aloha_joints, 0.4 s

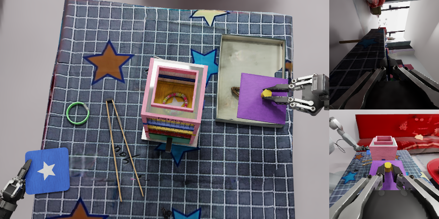R joints -42 20 6 87 50 0 -78, 422 -226 300, 10 91 -40, 99 -11 0, 20. L joints 90 -46 -6 -55 -119 16 75, 273 415 4, 93 -36 -1, 0 -1 100, 4. Camera 137 3 1155, 27 1 -96, 4 -100 0
[1.568, -0.803, -0.109, -0.951, -2.072, 0.274, 1.302, 0.04, -0.734, 0.341, 0.099, 1.525, 0.866, -0.001, -1.353, 0.20]

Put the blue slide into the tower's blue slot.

[1.580, -0.823, -0.161, -0.953, -2.032, 0.293, 1.290, 0.00, -0.628, 0.333, 0.012, 1.506, 0.875, -0.021, -1.368, 0.00]
